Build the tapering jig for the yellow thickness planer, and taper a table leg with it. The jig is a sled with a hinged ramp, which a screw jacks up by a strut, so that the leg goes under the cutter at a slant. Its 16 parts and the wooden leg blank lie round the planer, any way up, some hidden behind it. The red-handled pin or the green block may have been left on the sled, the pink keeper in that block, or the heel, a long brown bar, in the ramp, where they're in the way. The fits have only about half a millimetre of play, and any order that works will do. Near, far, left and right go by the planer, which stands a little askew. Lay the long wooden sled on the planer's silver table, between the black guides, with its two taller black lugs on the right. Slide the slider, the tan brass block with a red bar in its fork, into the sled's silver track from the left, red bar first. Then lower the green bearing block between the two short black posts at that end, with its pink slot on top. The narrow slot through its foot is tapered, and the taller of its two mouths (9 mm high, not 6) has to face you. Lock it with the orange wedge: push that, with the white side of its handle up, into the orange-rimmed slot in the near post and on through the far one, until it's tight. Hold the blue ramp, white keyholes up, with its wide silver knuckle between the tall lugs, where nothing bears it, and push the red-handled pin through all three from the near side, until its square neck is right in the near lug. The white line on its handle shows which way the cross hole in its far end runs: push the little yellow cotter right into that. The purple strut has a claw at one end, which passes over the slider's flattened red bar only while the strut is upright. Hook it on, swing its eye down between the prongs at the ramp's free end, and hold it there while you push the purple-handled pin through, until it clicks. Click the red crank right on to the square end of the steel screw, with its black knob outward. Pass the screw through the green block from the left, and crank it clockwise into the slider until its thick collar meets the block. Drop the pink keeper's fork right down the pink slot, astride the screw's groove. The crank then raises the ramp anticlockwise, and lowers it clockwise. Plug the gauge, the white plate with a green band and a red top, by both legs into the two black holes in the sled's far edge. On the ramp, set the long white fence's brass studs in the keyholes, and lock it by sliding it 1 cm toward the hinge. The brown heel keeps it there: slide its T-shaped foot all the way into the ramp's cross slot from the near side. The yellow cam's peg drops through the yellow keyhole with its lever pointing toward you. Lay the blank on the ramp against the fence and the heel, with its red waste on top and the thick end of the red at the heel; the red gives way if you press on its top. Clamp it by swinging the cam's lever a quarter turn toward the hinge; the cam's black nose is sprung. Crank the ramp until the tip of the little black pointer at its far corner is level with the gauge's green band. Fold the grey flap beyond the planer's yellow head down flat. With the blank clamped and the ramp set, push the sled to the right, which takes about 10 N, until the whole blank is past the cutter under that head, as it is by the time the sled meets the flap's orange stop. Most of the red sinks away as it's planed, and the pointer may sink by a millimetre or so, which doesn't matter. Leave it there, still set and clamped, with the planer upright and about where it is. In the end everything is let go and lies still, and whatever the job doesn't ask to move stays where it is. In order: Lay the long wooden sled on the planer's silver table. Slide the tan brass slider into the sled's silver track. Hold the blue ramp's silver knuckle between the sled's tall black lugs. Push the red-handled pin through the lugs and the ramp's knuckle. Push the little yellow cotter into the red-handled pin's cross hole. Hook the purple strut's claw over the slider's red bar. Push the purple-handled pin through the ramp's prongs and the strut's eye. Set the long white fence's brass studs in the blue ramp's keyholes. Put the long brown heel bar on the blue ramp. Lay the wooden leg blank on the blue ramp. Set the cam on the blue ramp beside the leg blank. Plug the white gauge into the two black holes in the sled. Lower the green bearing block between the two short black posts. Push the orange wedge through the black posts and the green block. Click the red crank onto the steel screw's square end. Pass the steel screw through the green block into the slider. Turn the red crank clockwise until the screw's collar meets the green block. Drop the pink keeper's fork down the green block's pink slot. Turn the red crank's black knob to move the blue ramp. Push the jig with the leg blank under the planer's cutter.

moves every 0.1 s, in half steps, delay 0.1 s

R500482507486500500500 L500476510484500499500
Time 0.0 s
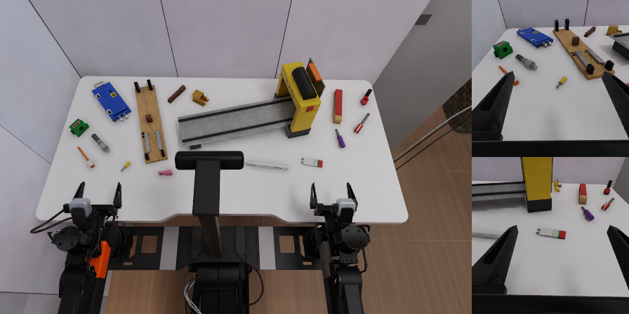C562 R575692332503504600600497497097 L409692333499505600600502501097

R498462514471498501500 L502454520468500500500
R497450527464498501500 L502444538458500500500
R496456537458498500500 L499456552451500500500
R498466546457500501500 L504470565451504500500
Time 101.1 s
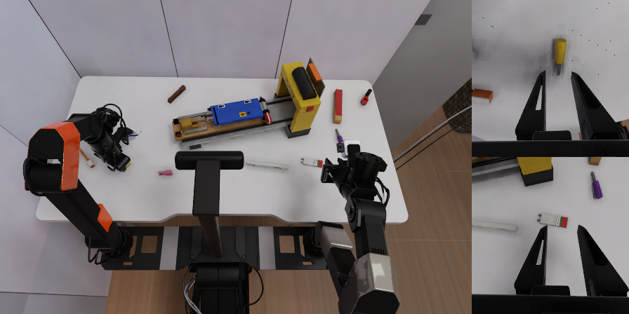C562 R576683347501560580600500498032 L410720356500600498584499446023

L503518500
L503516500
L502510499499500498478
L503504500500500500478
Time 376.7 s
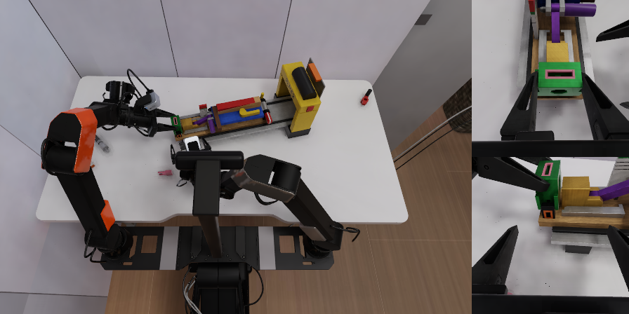C562 R466702373466527590594508533097 L458697388585550519524497403044

L500514500
L501514502
L501514502
L500510500
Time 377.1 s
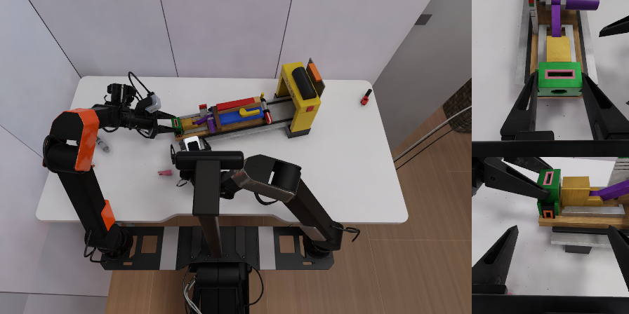C562 R466702373466527590594508533097 L458700388585550519524497403044

L500506500
L501506502
L500506500
L500506500
L501506502
L501504502
L500504500
L500504500
L500504500
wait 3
L500504500498500501515
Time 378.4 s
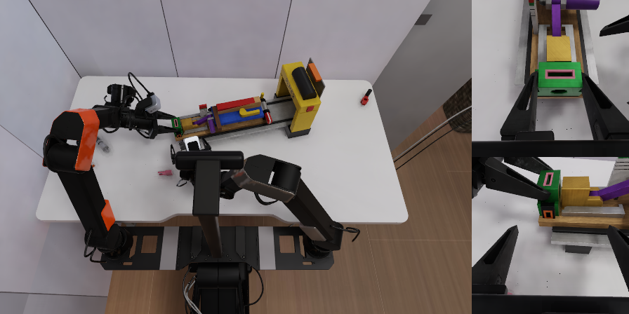C562 R466702373466527590594508533097 L458700388585549519524497403044

L502504499498500501515
L502502499498500501511
hold
L498496501
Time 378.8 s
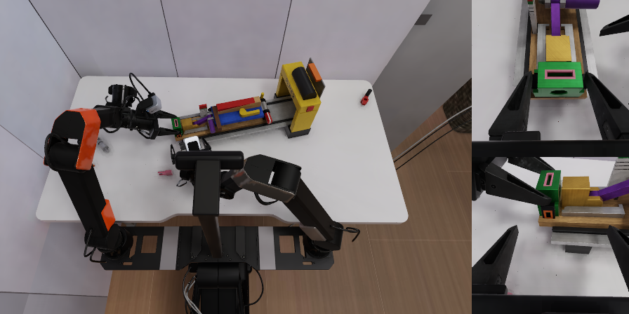C562 R466702373466527590594508533097 L458700388585549518523497403057

hold
hold
hold
hold
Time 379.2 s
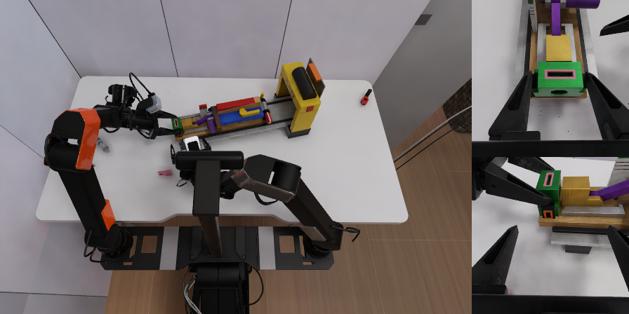C562 R466702373466527590594508533097 L458700388585550518523496403057

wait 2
L479486495
L459474490
L446478489493486500500
L445486492490474502500
L449496487486470505483
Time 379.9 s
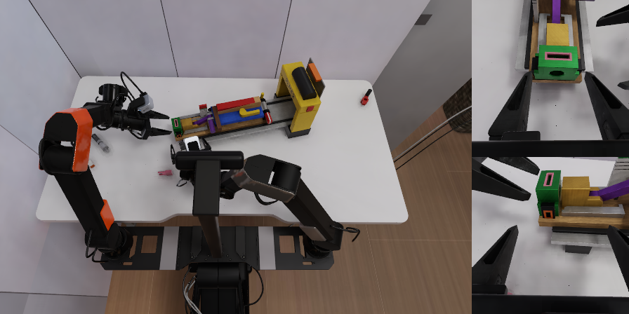C562 R466702373466527590594508533097 L450699385582553521530491405057

L452500487485468506483
L455500488485468506490
L455500488485468506500
L454502486483468507500
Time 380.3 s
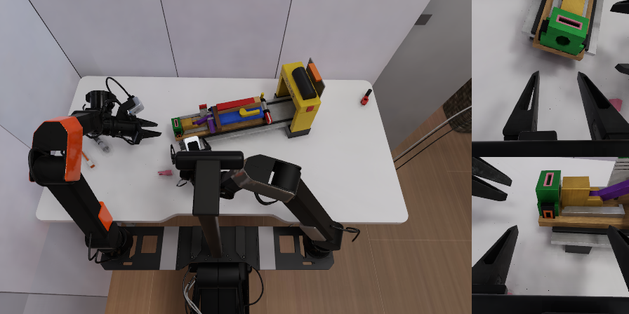C562 R466702373466527590594508533097 L441701383573561531551480417041

L455502485483466507500
L456502482482466505500
L457502484482468505500
L455504485483468507500
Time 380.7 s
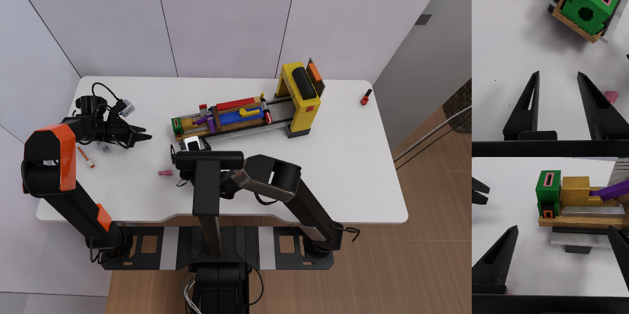C562 R466702373466527590594508533097 L432703380562570537571472435041

L455504485483468507500
L455504485482468505500
L455504488482468505500
L455504488482466505500
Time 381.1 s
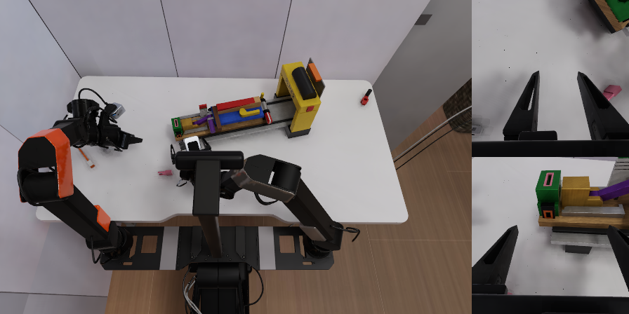C562 R466702373466527590594508533097 L423706376549578538585468457041

L455504488483466507500
L455504488483468507500
L456504486482468505500
L455506488482466505500
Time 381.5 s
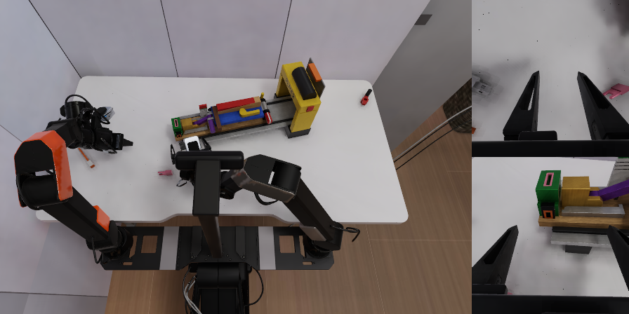C562 R466702373466527590594508533097 L414708373536586536593469483041

L456508489482468505500
L456508489480468507500
L455508488480468507500
L455510488480468507500
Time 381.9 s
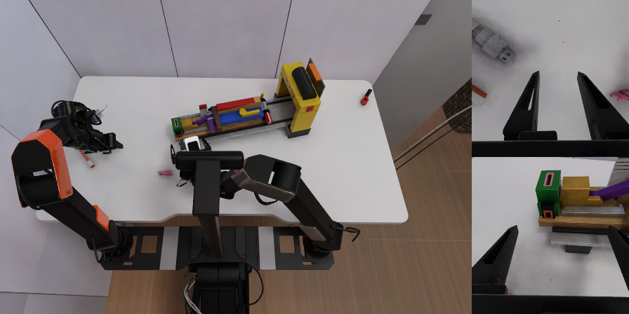C562 R466702373466527590594508533097 L405709370523593530596473509041

L455512488480466507500
L456512489480466507500
L458514488479466505500
L456514489479468505500
